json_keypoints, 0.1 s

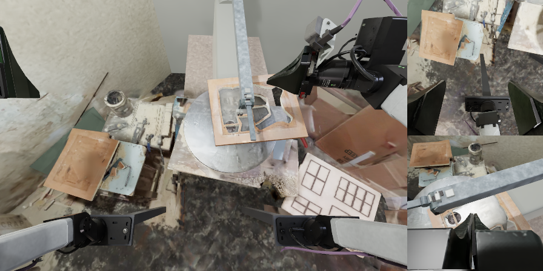R 374 -173 208, 32 90 -30, 94 -35 -3, 0. L 273 356 319, 48 1 -88, -1 -100 -2, 87. Camera 90 0 611, 32 0 -95, 0 -100 0
{"right": {"points": [335.0, -281.1, 243.8, 364.3, -169.9, 207.9, 383.0, -176.9, 207.2]}, "left": {"points": [214.8, 354.1, 424.5, 272.2, 302.2, 318.3, 273.5, 409.2, 320.6]}}

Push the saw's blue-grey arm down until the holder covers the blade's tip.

{"right": {"points": [334.8, -273.9, 251.8, 361.2, -160.7, 220.4, 380.2, -166.9, 220.1]}, "left": {"points": [214.7, 354.1, 424.6, 272.0, 302.1, 318.4, 273.4, 409.1, 320.7]}}
